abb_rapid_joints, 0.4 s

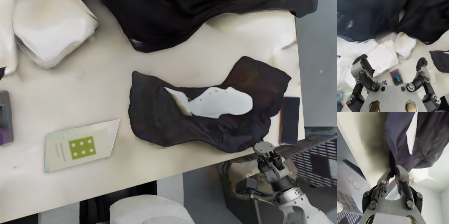R joints 24 45 -83 -107 -145 23 -3, 161 -348 59, 79 26 -55, 55 10 83, 10. L joints 110 -79 -122 -133 51 -29 -60, 358 343 270, 79 -23 -57, -27 -96 0, 120. Camera 306 189 705, -6 -35 -93, 2 -94 35
T_ROB_R: MoveAbsJ [24.1,45.2,-82.7,-107.4,-145.0,22.6,-2.8], vmax, fine, tool0;
T_ROB_R: g_MoveTo 9.7;
T_ROB_L: MoveAbsJ [109.6,-79.1,-121.5,-133.4,50.8,-28.8,-59.7], vmax, fine, tool0;
T_ROB_L: g_MoveTo 120.2;

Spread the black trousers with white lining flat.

T_ROB_R: MoveAbsJ [25.4,45.5,-84.2,-105.6,-145.4,23.1,-3.2], vmax, fine, tool0;
T_ROB_R: g_MoveTo 0.0;
